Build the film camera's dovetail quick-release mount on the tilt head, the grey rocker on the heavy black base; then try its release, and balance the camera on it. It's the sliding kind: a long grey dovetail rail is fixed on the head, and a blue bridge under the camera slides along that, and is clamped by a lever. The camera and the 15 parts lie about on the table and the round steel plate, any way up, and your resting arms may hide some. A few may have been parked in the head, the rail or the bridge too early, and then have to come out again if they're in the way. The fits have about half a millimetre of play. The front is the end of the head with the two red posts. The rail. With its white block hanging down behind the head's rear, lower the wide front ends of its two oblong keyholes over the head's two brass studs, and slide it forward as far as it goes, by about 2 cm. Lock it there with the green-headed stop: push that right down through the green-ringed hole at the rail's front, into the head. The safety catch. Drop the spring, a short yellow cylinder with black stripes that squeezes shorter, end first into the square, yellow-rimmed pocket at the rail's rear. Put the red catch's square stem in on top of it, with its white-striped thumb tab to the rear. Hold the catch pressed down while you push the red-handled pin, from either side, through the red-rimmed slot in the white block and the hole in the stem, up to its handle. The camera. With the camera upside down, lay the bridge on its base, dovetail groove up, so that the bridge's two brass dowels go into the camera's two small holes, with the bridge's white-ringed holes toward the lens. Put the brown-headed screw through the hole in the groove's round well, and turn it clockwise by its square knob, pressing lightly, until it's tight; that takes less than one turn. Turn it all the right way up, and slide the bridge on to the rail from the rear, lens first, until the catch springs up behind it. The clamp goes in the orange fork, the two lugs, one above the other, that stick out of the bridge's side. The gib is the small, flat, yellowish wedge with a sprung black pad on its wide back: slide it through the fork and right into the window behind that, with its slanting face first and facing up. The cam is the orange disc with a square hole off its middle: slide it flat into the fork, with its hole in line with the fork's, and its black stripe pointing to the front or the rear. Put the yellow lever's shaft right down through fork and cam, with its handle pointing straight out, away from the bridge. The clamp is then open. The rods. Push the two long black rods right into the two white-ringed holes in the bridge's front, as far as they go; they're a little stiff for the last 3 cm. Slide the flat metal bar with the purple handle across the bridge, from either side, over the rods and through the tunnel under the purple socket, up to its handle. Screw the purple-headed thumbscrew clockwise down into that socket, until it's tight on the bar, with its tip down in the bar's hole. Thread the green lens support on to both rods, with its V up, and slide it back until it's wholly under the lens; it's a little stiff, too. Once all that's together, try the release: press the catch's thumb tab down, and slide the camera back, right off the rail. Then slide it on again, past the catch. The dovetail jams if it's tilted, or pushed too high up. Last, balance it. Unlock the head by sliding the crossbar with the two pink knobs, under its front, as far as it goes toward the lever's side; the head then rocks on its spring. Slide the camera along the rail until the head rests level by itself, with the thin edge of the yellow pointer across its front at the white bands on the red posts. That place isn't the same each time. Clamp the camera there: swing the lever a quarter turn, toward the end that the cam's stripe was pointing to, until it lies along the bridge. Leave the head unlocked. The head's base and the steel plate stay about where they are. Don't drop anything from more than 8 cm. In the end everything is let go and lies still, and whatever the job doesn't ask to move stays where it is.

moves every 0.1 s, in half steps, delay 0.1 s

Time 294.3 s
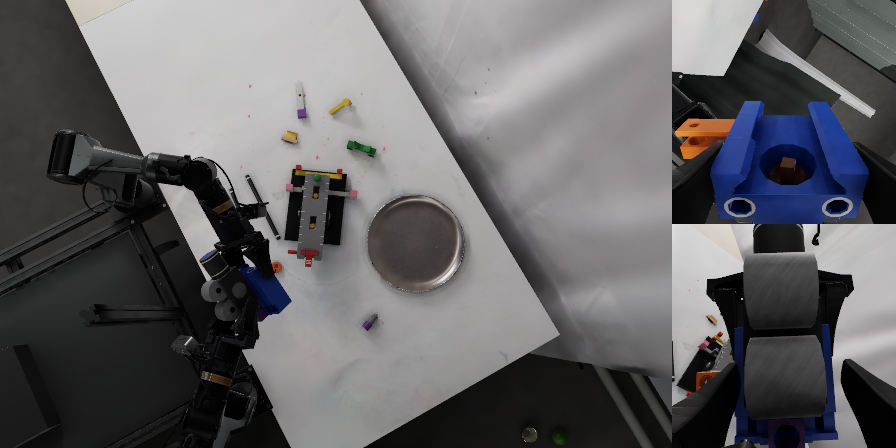C580 R458762257525518595561421500075 L464768268545534417561421500088

R503512504
R501512503
R501512503
R503512504
R503512504
R503512504
R501512503
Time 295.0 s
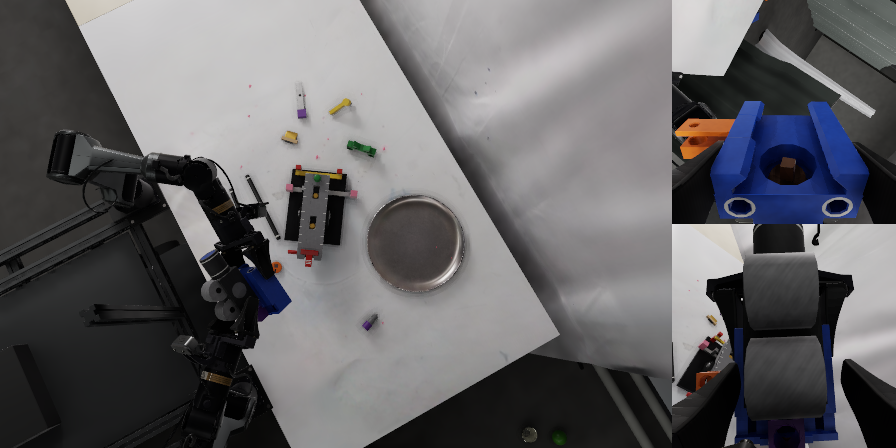C580 R458762257525518595561421500075 L464768268545534417561421500088

R501512503
R501512503
R503512502
R503512502
R501512503
R501512503
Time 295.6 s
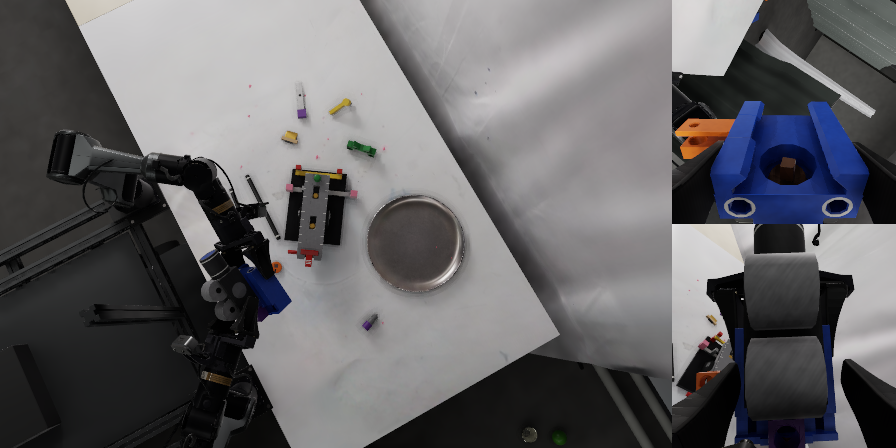C580 R458762257525519595561420500075 L464768268545534417561421500088

R501512503
R503512502
R503512502
R502510501
R500510500
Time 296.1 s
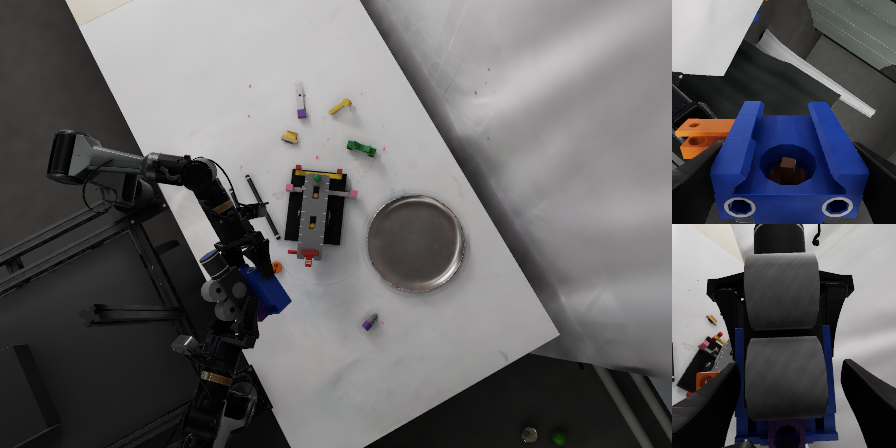C580 R458762257525518595561420500075 L464768268545534417561421500088

R500510500497500501460
R500510500497500501460
R500510500497500501473
R503508499499502502487
R503508499499502502486
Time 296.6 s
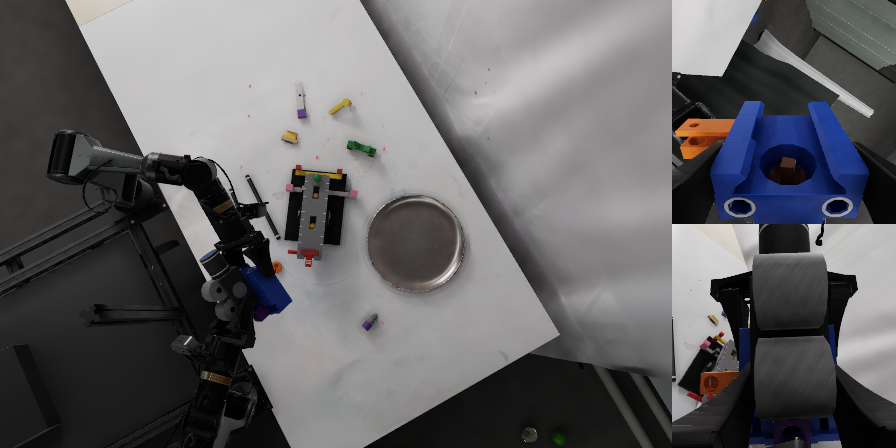C580 R458762257524519595561421500048 L464768268545534417561421501088

R503508499499502502486
R503508499
R503508499
R503508499
R503508499
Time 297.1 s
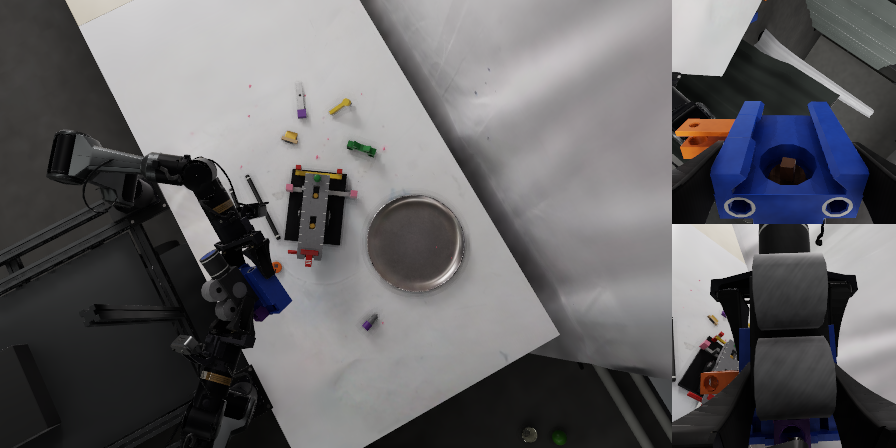C580 R458762257524519595561420500048 L464768268545534417561421501088

R503508499
R503508499
R503508499
R503508499
R503508499
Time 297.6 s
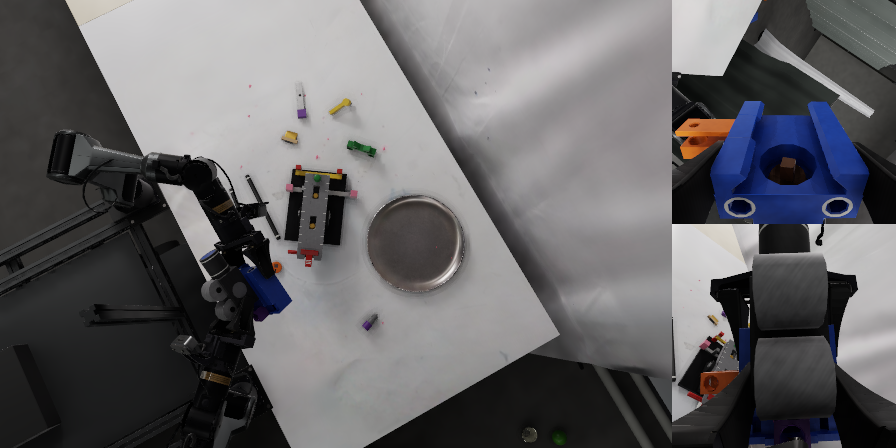C580 R458762257524519595561421500048 L464768268545534417561421501088

R503508499
R503508499
R503508499
R504508500
R504508500
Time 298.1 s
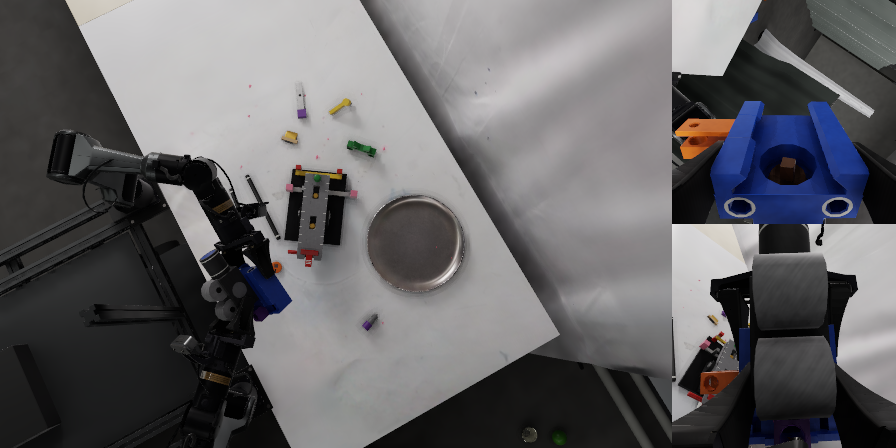C580 R458762257524519595561421500048 L464768268545534417561421501088

R503508499
R503508499
R503508499
R503508499
R503508499
R503506499
R503506499
R503506499
R503506499
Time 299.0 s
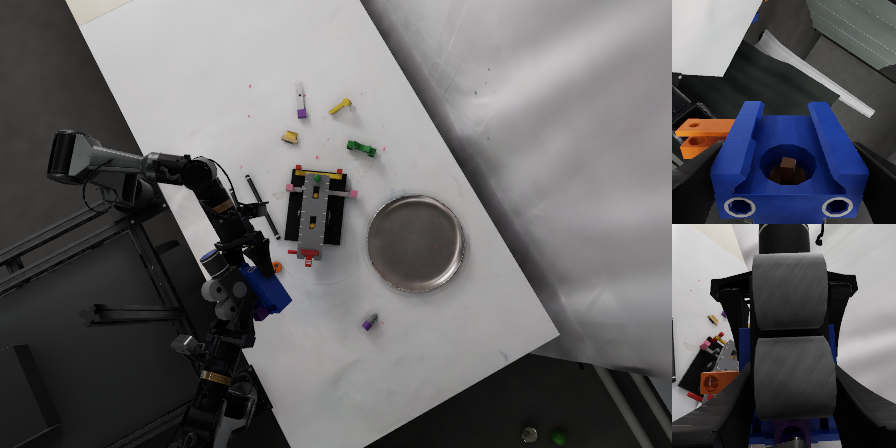C580 R458762257524519595561421500048 L464768268545534417561421500088

R503506499
R503504499
R502498497500500500490 L502510501501500503490
R502492497503500499490 L503522502504500505490
R502486497505500498490 L505530503506500506490
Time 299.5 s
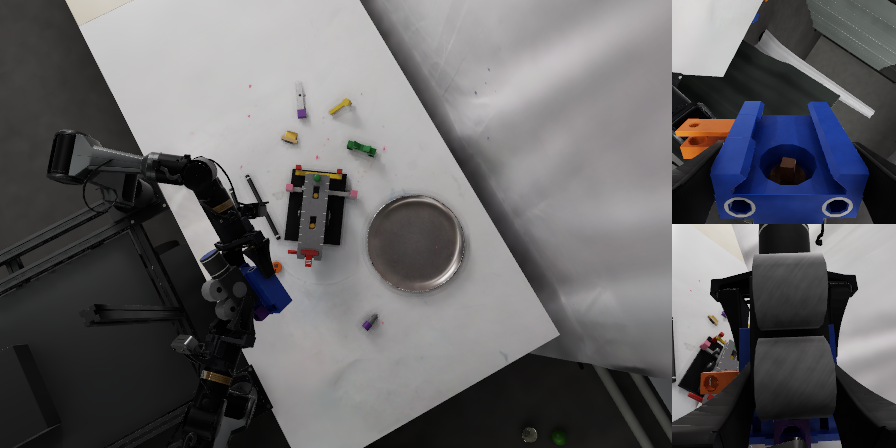C580 R458763257524519595561421500048 L464768268545534417561421500088

R500480496507500499490 L505540503507500508490
R498472495508500498490 L505538503507500508514
R499466493511500497490 L505534503506500506513
R499458493515500494490 L505532503506500506509
R497444494519500495490 L505534503506500506500
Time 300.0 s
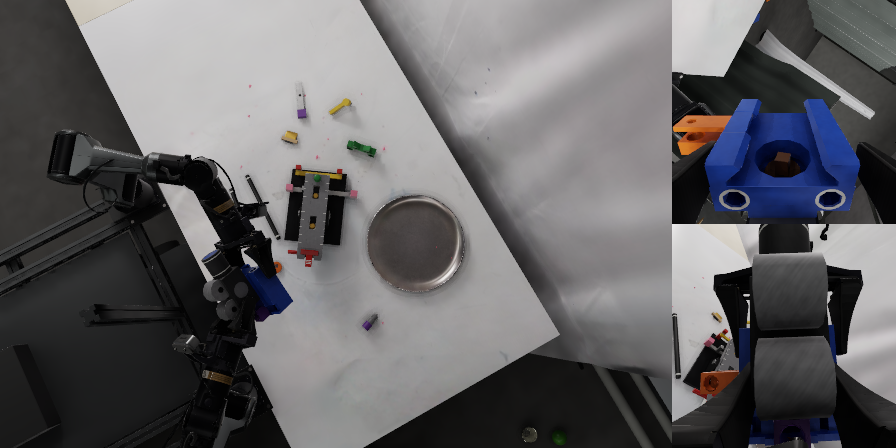C580 R458764257524521595562422502048 L464768268545534417562421501099

R497442494520500493490 L497528519506500506500
R497442494520500493490 L490522531506500506500
R497442494519500495490 L485520535506502506500
R498444495519500495490 L485518535506502506500
R497442494519500495490 L488520530506502506500
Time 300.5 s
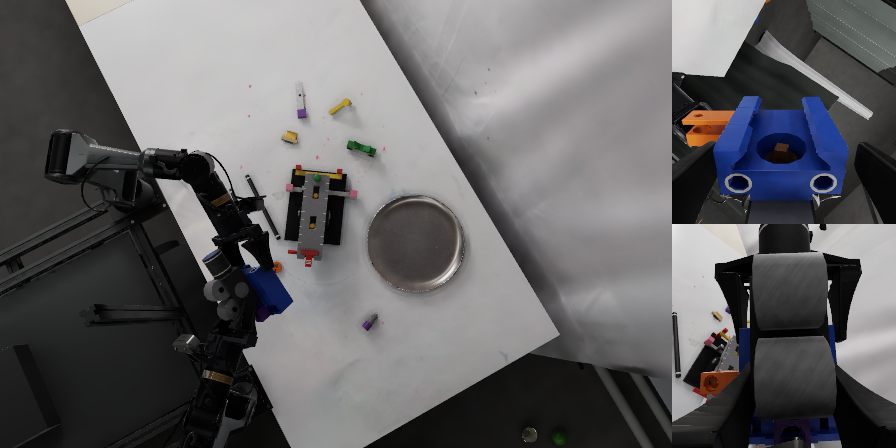C580 R458764257524521595562421502048 L463767272545534418562421501099

R497444494519500495490 L491524525508502507500
R497444494519500495490 L492526523508500507500
R497444494519500495490 L493526521506500506500
R497444494519500495490 L495526522506500506500
R496444495520500493490 L495526522507500508500
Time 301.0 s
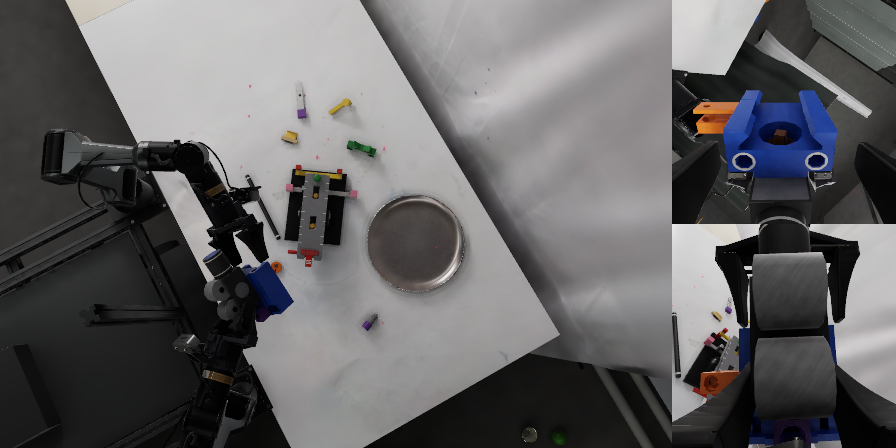C580 R459764257525521595562422501048 L461765276545534417561421501099

R496444495520498493490 L495528518507500508500
R496444495519500495490 L498528512506500506500
R496442495519500495490 L500530509506500506500
R496442495519498495490 L502532508508500507500
R496442495520498493490 L503532506508502507500
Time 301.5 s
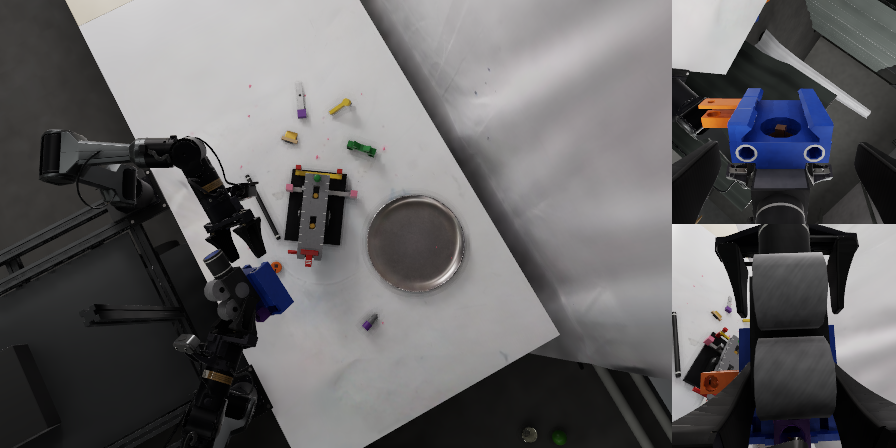C580 R459765257525521594562422501048 L460764278545534417562421502099

R496442495520498493490 L503532506506502506500
R496442495520498493490 L503532506506500506500
R497442494519500495490 L505532507506500506500
R497442494519500495490 L505532507506500506500
R497442494519500495490 L505532507506500506500
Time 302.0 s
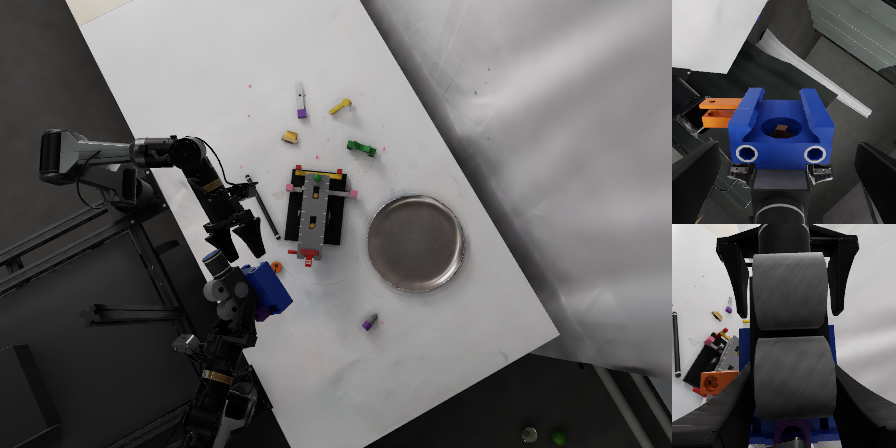C580 R458765257524521595562421502048 L459764278545534417562422501099

R497442494519500495490 L505532507506500506500
R497444494519500495490 L505532507506500506500
R497442494519500495490 L504528505507500504500
R497442494519500495490 L504526505507500504500
R496442495519498495490 L504524505507500504500
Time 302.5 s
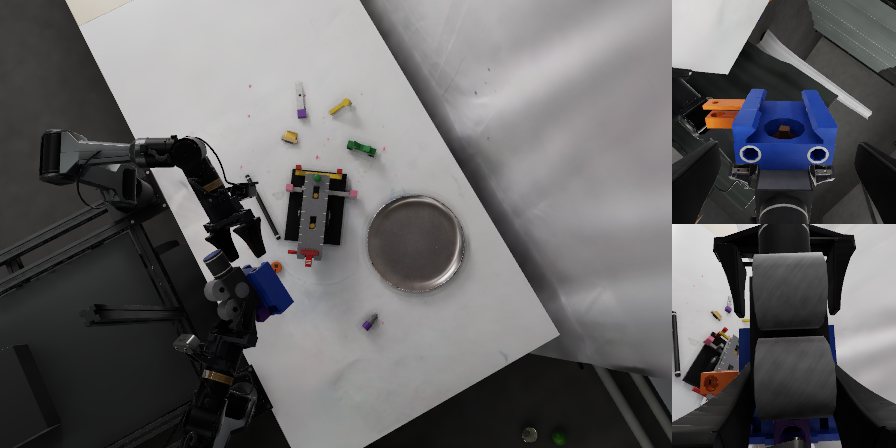C580 R459765257525521594562421501048 L459765278545534417562422501099

R494442494519498495490 L504524505507500504500
R494442494520498493490 L504524505504500505500
R496442495520498493490 L503522504504502505500
R496442495519498495490 L503522504504502505500
R496442495519500495490 L505522503504500505500
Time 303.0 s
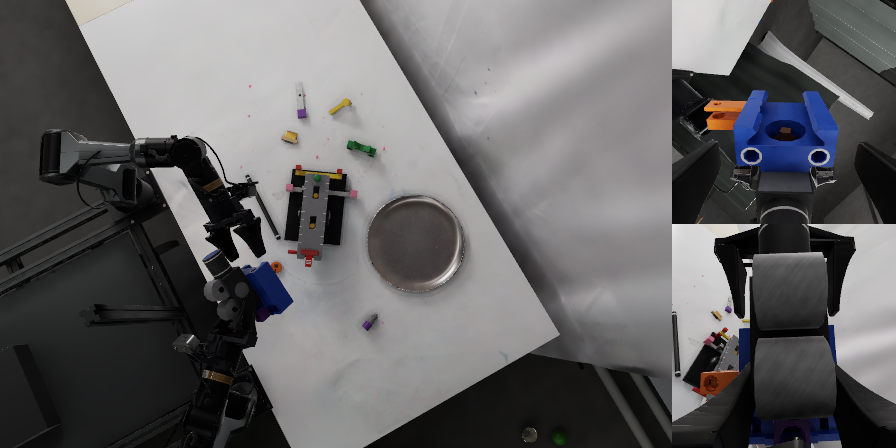C580 R458765257524521595562421502048 L459766278545535418563422501099

R497442494519500495490 L505522503504500505500
R497444494519500495490 L505522503504500505500
R497442494519500495490 L505522503504500505500
R497442494520500493490 L505522503504500505500
R497442494520500493490 L505522503504500505500
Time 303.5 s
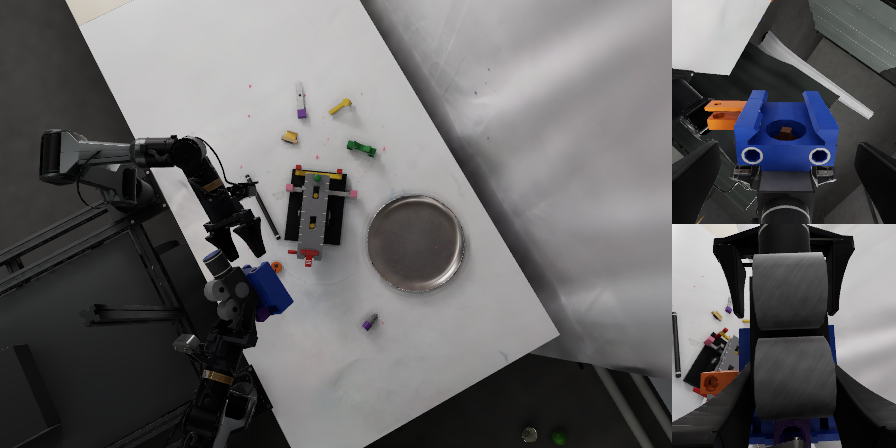C580 R459765257525521595562422501048 L459766278545535418563422501099

R496442495519500495490 L505522503504500505500
R496442495519498495490 L503522502504500505500
R494442494519498495490 L503520502
R494442494520498493490 L503516504
R496442495520498493490 L503514504
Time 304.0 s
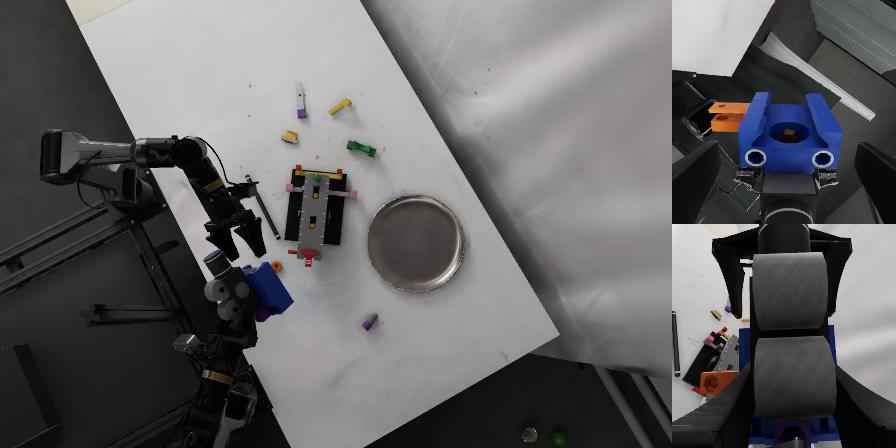C580 R459765257525521594562421501048 L459766278544536418563422500099

R496442495519498495490 L502512501
R496442495519498495490 L502514501
R497442494519500495490 L502512501
R497442494519500495490 L502512501
R497442494519500495490 L502512501
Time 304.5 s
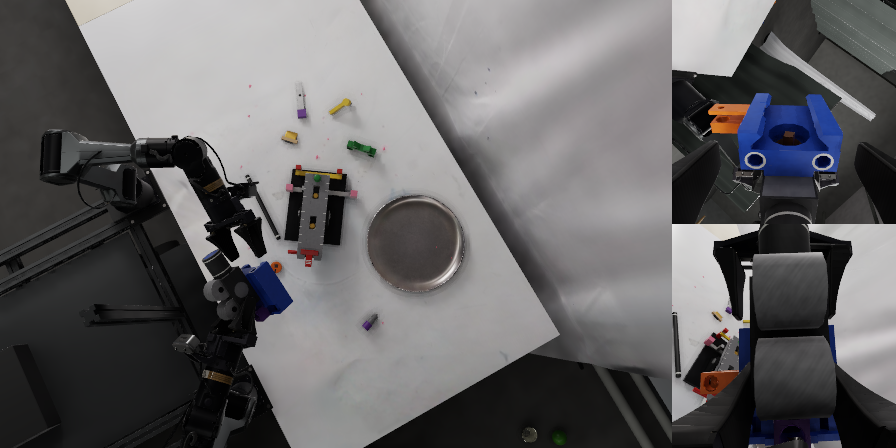C580 R458765257524521595562421502048 L459767278544536418563423500099

R497442494519500495490 L502512501
R497444494519500495490 L499524513513502489461
R497444494519500495490 L497538526523502476461
R497442494520500493490 L487560548544504454475
R496442495520500493490 L482572565558506436494
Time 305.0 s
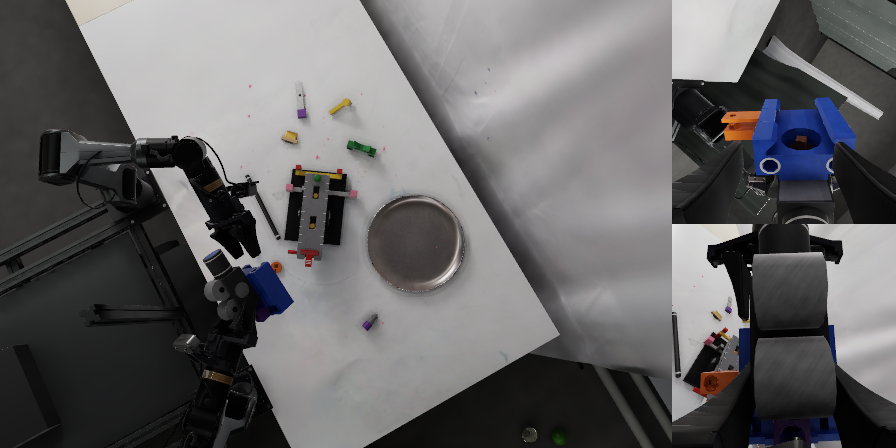C580 R459765257525521595562422501048 L458771280545538419558419494063

R496442495519498495490 L475586578574510424500
R496442495519498495490 L470594582585514421500
R496442495519498495490 L463602583592520425500
R496442495520498493490 L456604583596522430500
R508460502513504498490 L450608582599528436500
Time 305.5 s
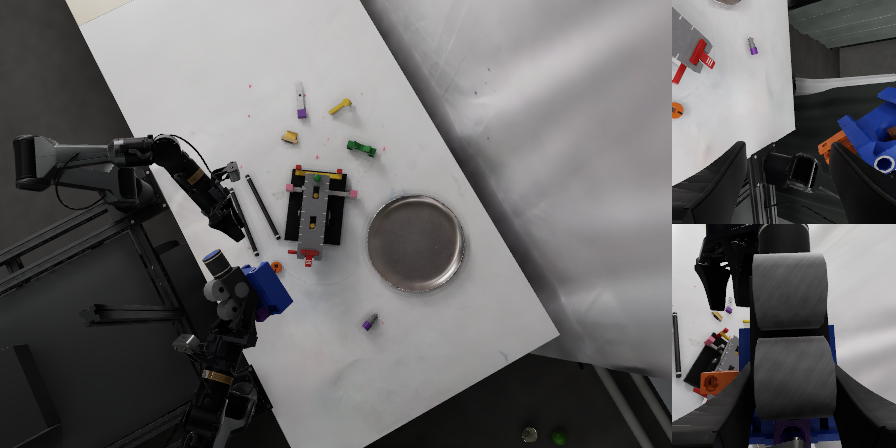C580 R458765257524521595562421502048 L451789295560549437511417446061

R517480510505508503490 L445610579604530441500
R537516523495514513490 L440612574603534450500
R551546531484520521490 L438612571602536456500
R565574531477524529490 L446596559589532467500
R569588529473524536490 L453580547575528476500
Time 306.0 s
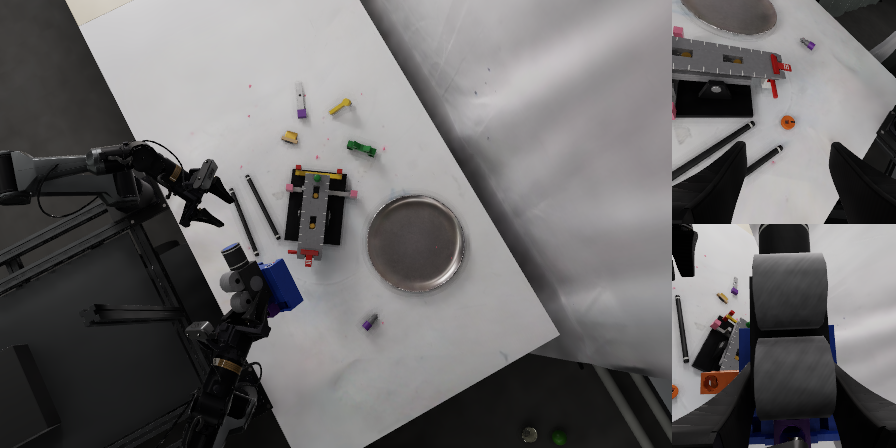C580 R465774261530534589569428505048 L438811309568561459470472409061

R569594520475526541490 L474546531547516485500
R567596515476526544490 L488522518524508493500
R565600506478528547490 L499506511510502499500
R564600501481530551490 L501504507
R555598496484528553490 L499504506
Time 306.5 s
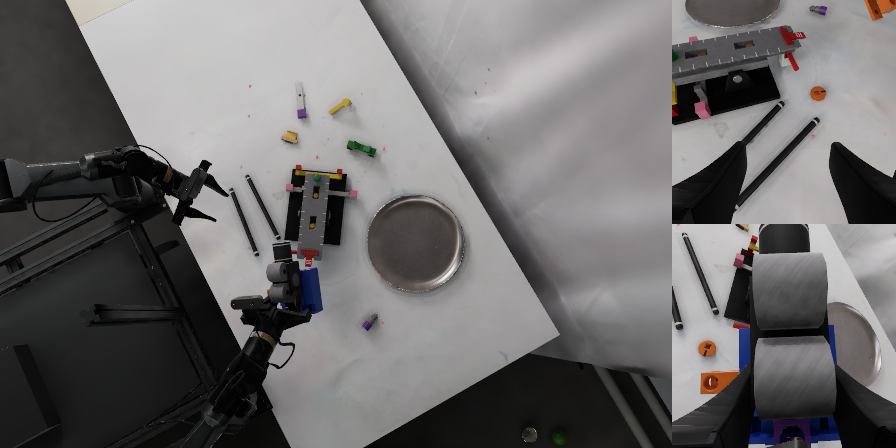C580 R479802262528567569591459503048 L433818313570564467459498409061

R548596497488528555490 L500502504
R529578509493520549490 L500502504
R515562522495512543490 L502502505
R509524546500504525490 L501502507
R508494564506500510490 L502502505
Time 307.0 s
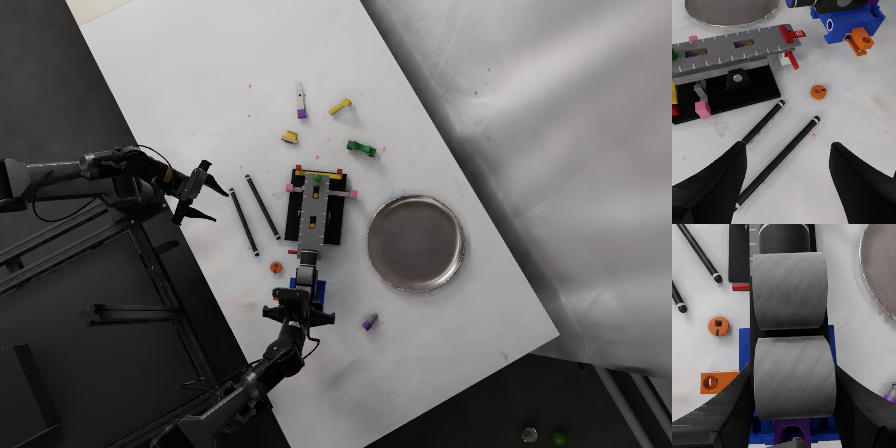C580 R485825261510583555599495490048 L433819313569564468459499409061

R510474556510500499490 L500502504
R508470539509500496490 L500502504
R507472524509502496490 L502502505
R507472520509500496490 L502502505
R506474517507500495490 L502502505
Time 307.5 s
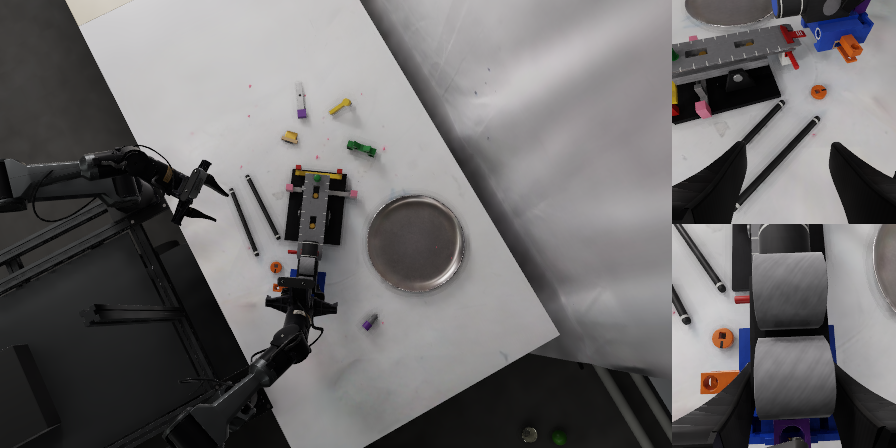C580 R486826266506584554600499490048 L433819313569564468459499409061

R506474517507500495490 L502502505
R508474518507500495490 L500500504
R508474518507500495490 L500500504
R506474517507500495490 L502502505
R506472517507500495490 L502502505
R508472518507500495490 L502502505
R509472517507500495490 L502500505
R507474516507500495490 L502500505
R507474516507500495490 L502500505
R507474516507500495490 L502502505
R507474516507500495490 L502500505
R507474516507500495490 L500500504
R507474516507500495490 L500500504
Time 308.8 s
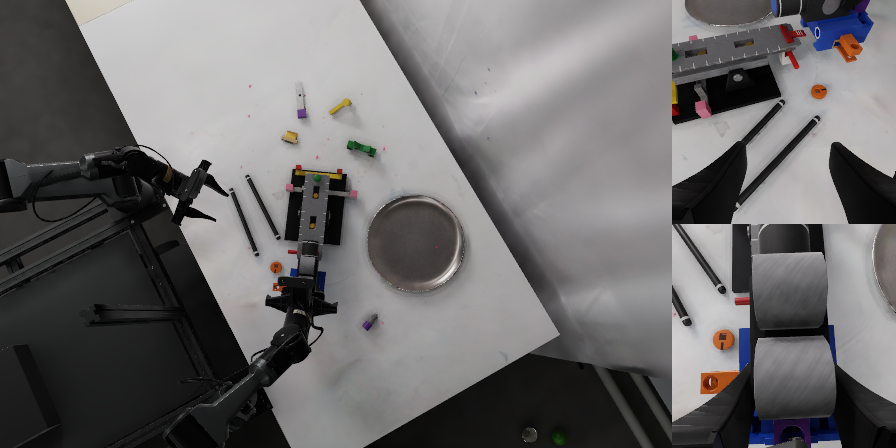C580 R486826267506583555599499490048 L433819313569564468459499409061

R506478515507500495490 L502502505
R504484509505500496490 L502502505
R502488505
R500490504
R501490503
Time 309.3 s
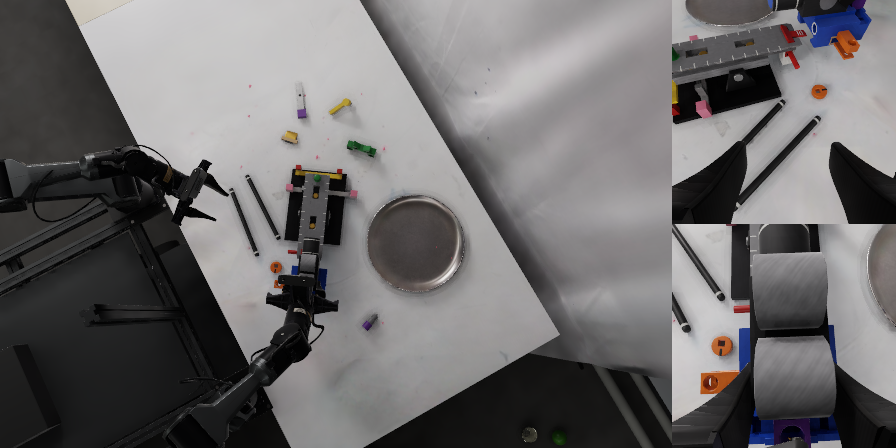C580 R486824268507582556599498490048 L433819313570564468459499409061

R501490503
R503490504
R503490502
R503490502
R502492501
R502492501
R502492501
R502492501
R502492501
R502492501
R502494501
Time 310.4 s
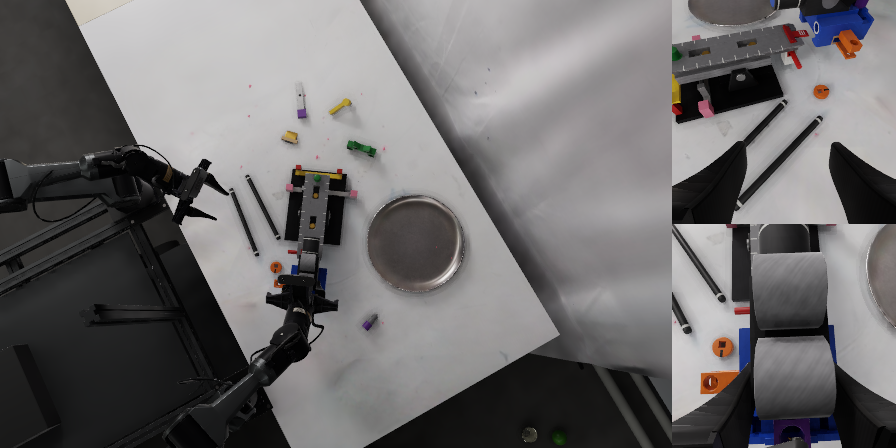C580 R486823268508582557599498490048 L433819314570564469459500409061

R502496501
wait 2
R500500504500498500490
R500506509499498502490
R498510512496498503490
R495516513494498506490
R495518513493500508490
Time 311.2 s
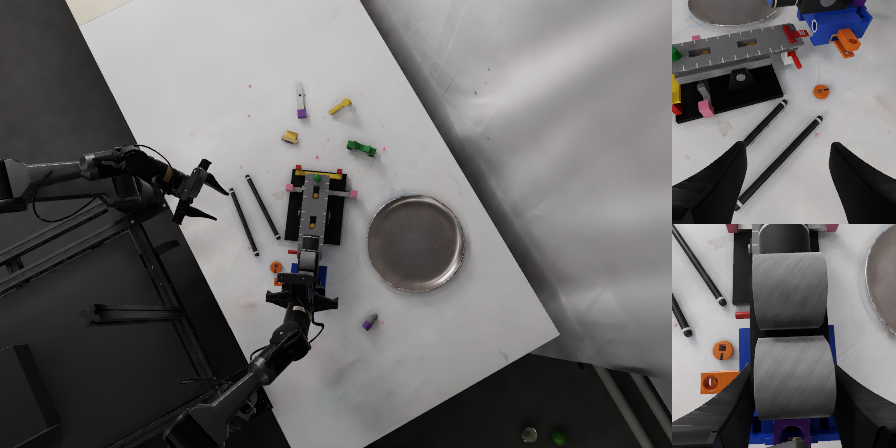C580 R486823270508582557600497491048 L433819314570564469459500409061

R496520511492500507490
R496518507493500505490
R496514503495500504490
R497512498
R498510499
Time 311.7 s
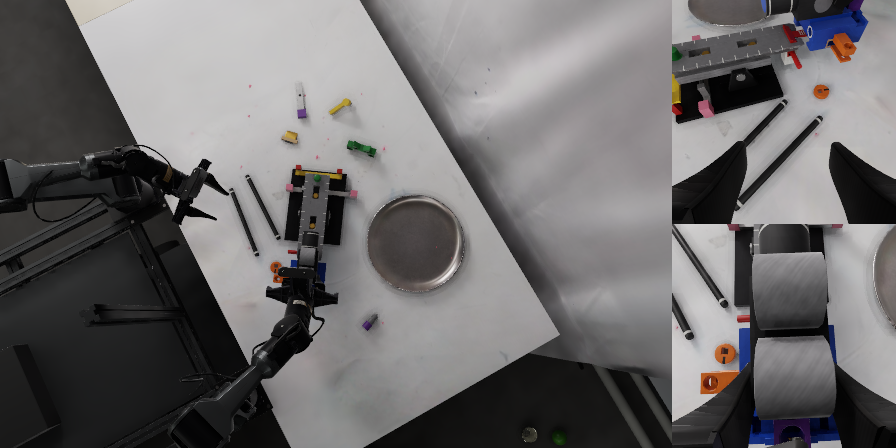C580 R486824272506583555600499491048 L433819314570564469459500409061

R498510499
R498510499
R498510499
R497510498
R497508498
R498506499
R498506499
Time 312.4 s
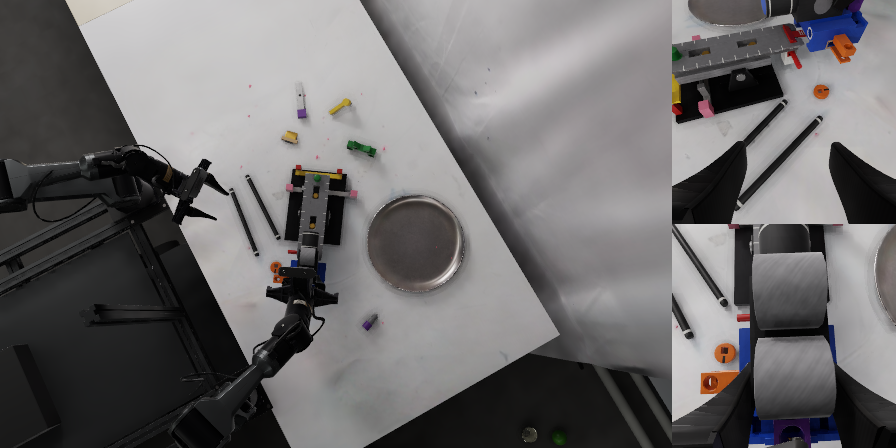C580 R486825272505584555600499491048 L433819314570564469459500409061

R498506499
R498504499
R498504499
R498504499
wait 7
R497502501
R497502505
R496502507
R498502508
R500500509
R503498511499500497490
R502498508
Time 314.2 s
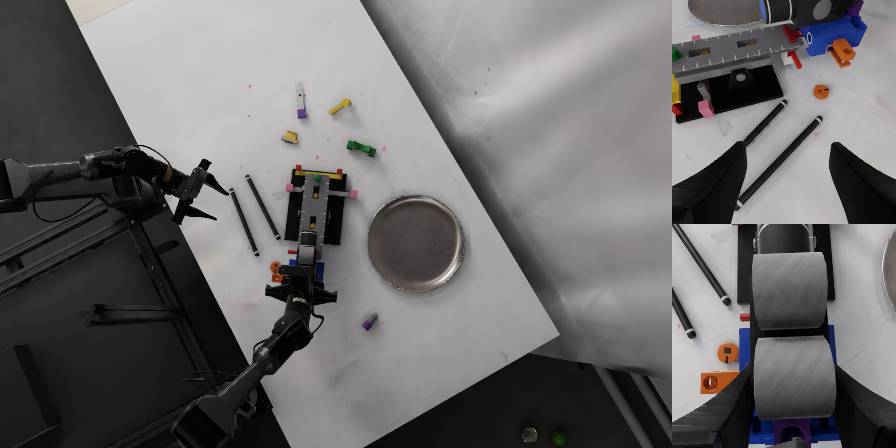C580 R485826273504584554600501491048 L433819314570564469459500409060

R504498505
R503498502
R503498502
R503498502
R503498502
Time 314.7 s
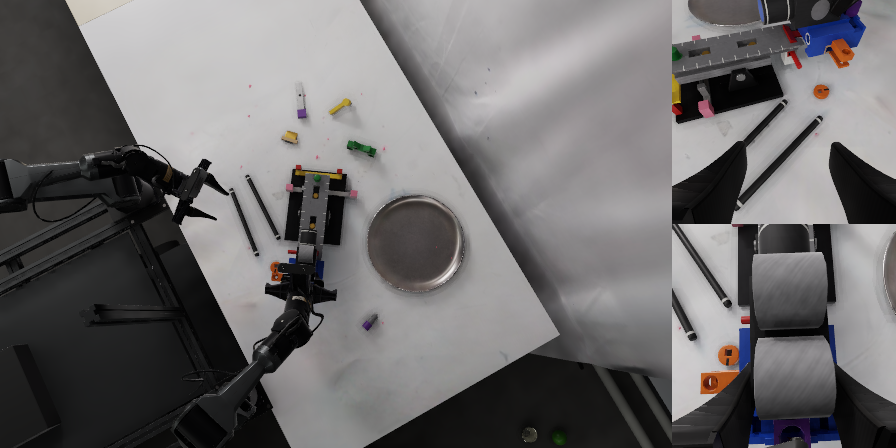C580 R485826273504584553600501491048 L433819314570564469459500409060

R503498502
R503500502
R504500500
hold
hold
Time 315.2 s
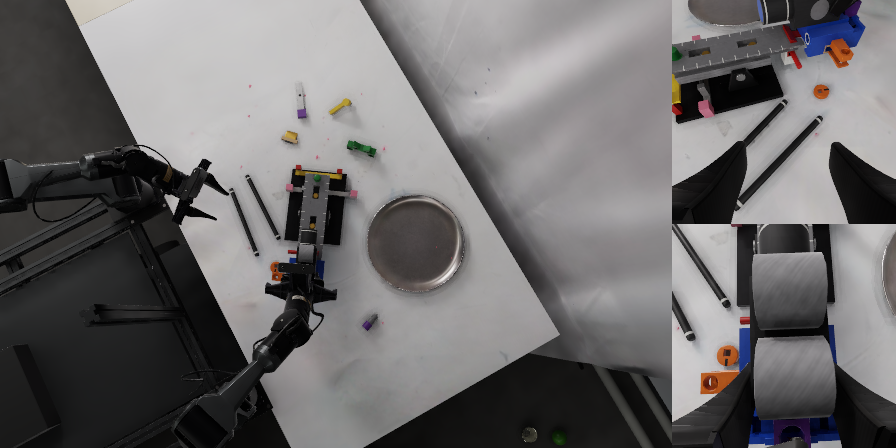C580 R485826273505584553600500491048 L433819314570564469459500409060

hold
R503498502
R503498504
R503498504
R502498505
R501498507
R501498507
R500498509
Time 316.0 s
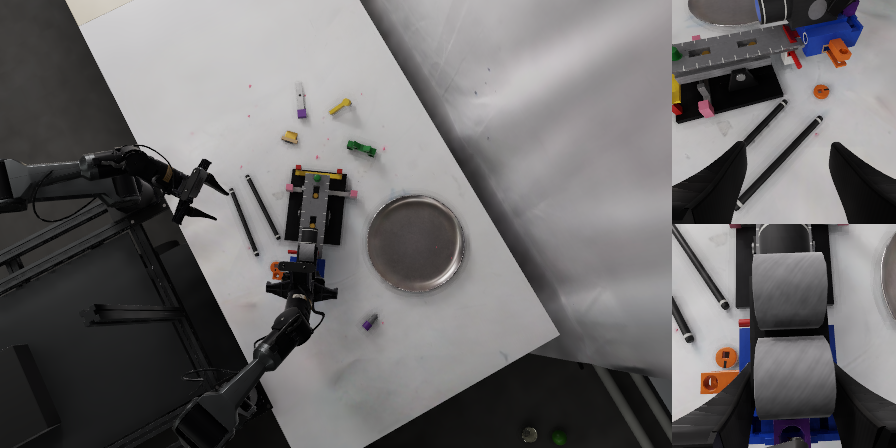C580 R485826274505585553600500491048 L433819314570564469459500409060

R501498510
R501498510
R501498510
R501500507
R501500503
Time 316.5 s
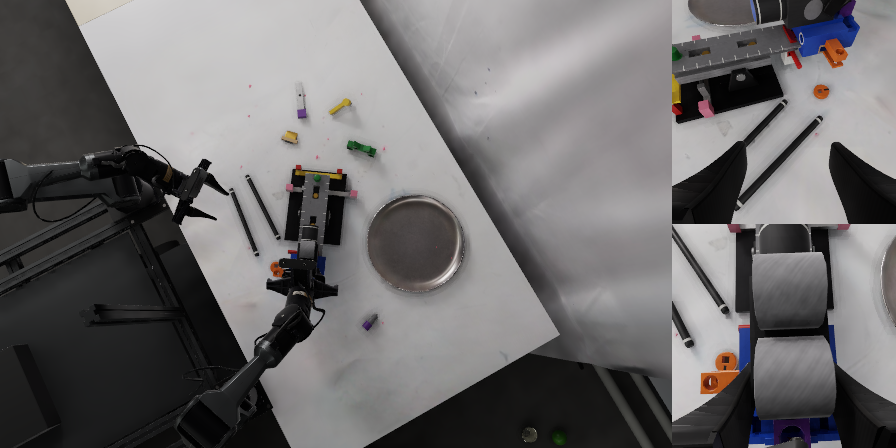C580 R486826276505584553600500491048 L433819314570564469459500409060

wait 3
R499500506
R500500512
R501500514
R500498516
R499498518
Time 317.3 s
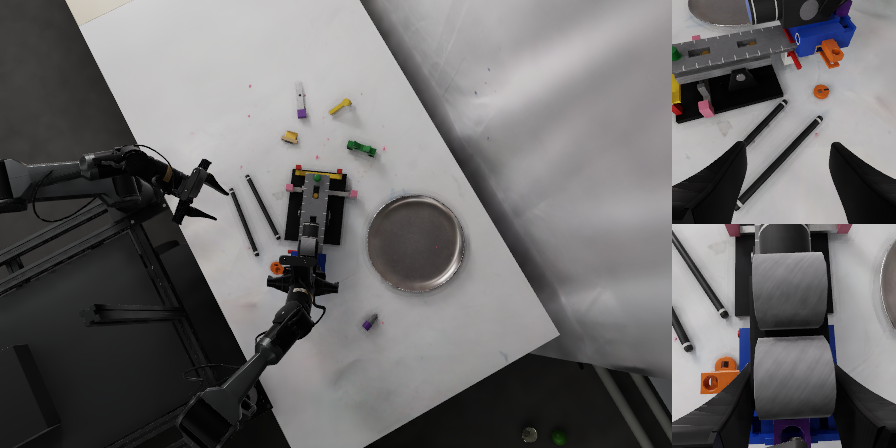C580 R486826278505584553600500491048 L433819314570564469459500409060

R500500516
R500500516
R501500519
R500498516
R500498516503500499490
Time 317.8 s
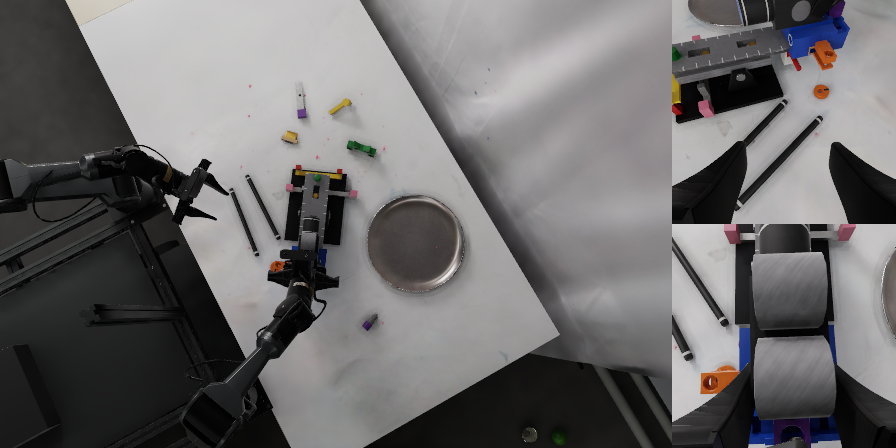C580 R486826281505585553600500491048 L433819314570564469459500409060

R500498516
R502498517
R501498519
R501498519
R502498517
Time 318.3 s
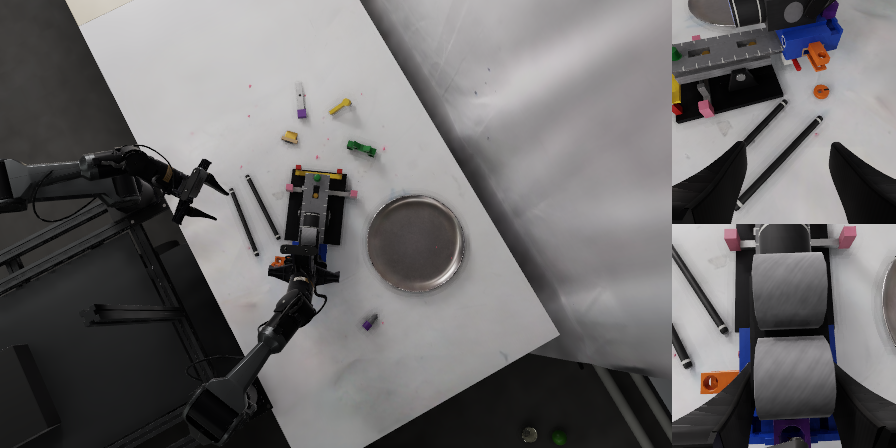C580 R487826284505584554600500491048 L433819314570564469459500409060

R502498517
R502498517
R500496516
R500496516
R502496517
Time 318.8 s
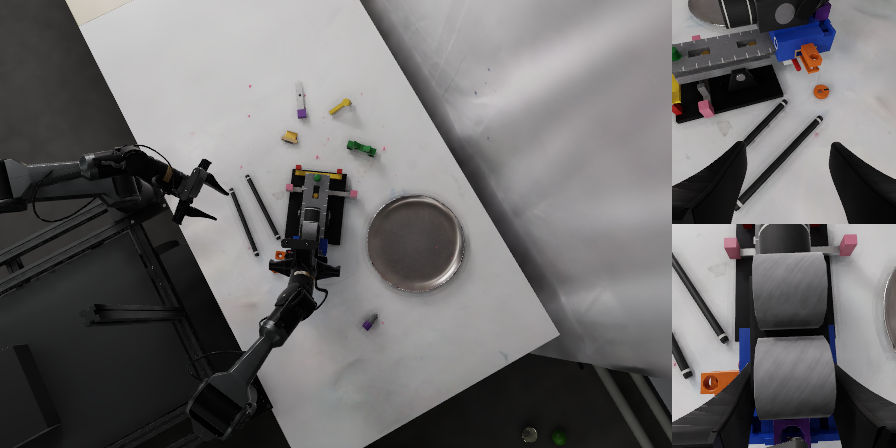C580 R487826287505584554600500491048 L433819314570564469459500409060

R502496517
R502496517
R502496517
R501496514
R503496515
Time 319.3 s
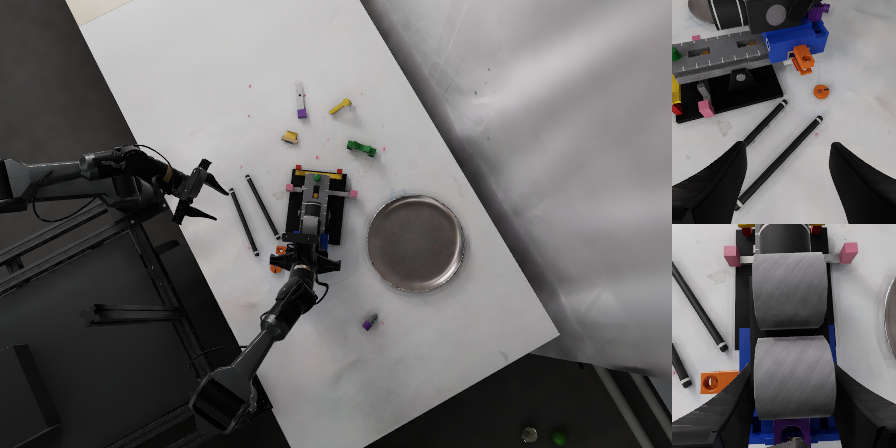C580 R487826290505584554600500491048 L433819314570564469459500409060

R502496517
R502494517
R501494514
R503494515
R501494514
